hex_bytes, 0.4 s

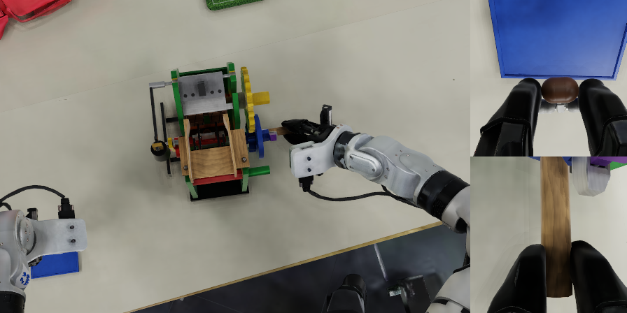R 91 793 253, -71 55 44, -10 -70 70, 13. L -313 784 55, -16 99 -2, 14 1 -99, 18. Camera 835, 0 97 25, 100 0 0

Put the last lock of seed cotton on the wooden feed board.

800800800800800800FFF80A7B37B386181D8B2CD2
